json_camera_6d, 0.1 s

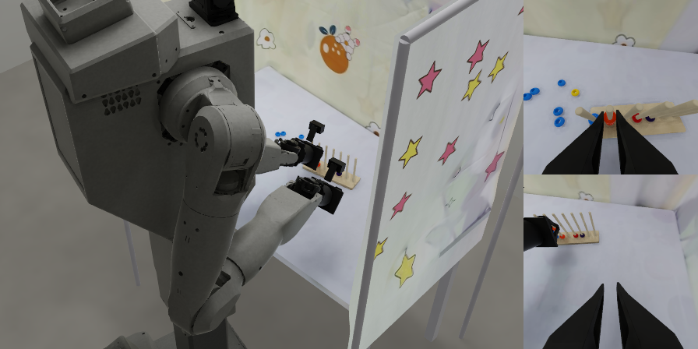R 203 63 1986, 45 8 89, 79 43 -44, 19. L 176 -64 2241, 49 -1 87, 79 42 -44, 18. Base. Camera 1563, 0 -72 -69
{"right": {"position": [0.203, 0.063, 1.986], "rotation": [0.414, -0.901, -0.131, 0.790, 0.428, -0.439], "gripper": 0.019}, "left": {"position": [0.176, -0.064, 2.241], "rotation": [0.360, -0.908, -0.216, 0.792, 0.420, -0.443], "gripper": 0.018}, "base": [0.000, 0.000, 0.000]}

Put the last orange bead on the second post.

{"right": {"position": [0.202, 0.063, 1.986], "rotation": [0.414, -0.901, -0.131, 0.791, 0.427, -0.439], "gripper": 0.020}, "left": {"position": [0.177, -0.059, 2.245], "rotation": [0.359, -0.908, -0.217, 0.792, 0.419, -0.444], "gripper": 0.016}, "base": [0.000, 0.000, 0.000]}
